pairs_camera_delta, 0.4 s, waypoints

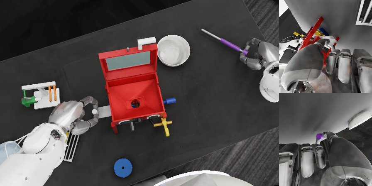R 390 -153 1023, -39 -12 91, -63 76 -17, 18, tips -49 -82 195, -44 -104 195, -24 -75 100, -4 -78 94, 14 -85 84. L -142 63 915, 60 7 80, -25 -93 27, 13, tips -42 86 193, -43 108 194, -22 76 100, -2 78 94, 15 87 84. Camera 964, 0 -31 -95

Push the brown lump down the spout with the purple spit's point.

R: position x=-4 y=+9 z=+9 rotation rx=-1.0 ry=-1.1 rz=+2.5 grip=-18 thumb thumb_x=+0 thumb_y=+0 thumb_z=+0 index index_x=+0 index_y=+0 index_z=+0 little little_x=+0 little_y=+0 little_z=+0 | L: position x=+0 y=+0 z=+0 grip=-2 thumb thumb_x=+0 thumb_y=+0 thumb_z=+0 index index_x=+0 index_y=+0 index_z=+0
